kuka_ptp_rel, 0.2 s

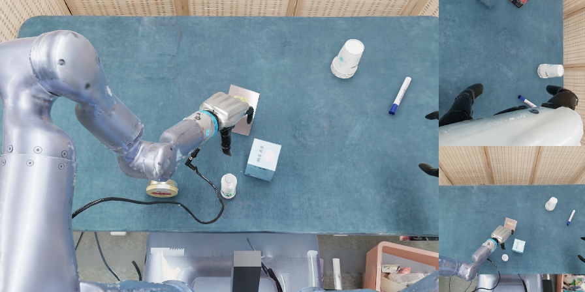R joints 5 -66 1 -97 -90 92 -7, 323 -373 238, 51 40 -76, 82 3 57, 90, tips -2 80 135, -9 154 141, -21 78 98, -34 85 78, -49 82 68. L joints -98 -79 7 -110 8 55 25, 370 5 147, -22 -26 -94, 88 -47 -7, 89, tips -11 74 138, -1 150 142, 12 81 93, 28 85 80, 45 83 72. Camera 24 35 876, 40 1 -91, 3 -100 0

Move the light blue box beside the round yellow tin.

R: GRIP(95.8)
L: PTP_REL {A1 -2.25, A2 -5.80, A3 -1.96, A4 1.47, A5 -6.70, A6 6.52, A7 0.41}
L: GRIP(95.7)
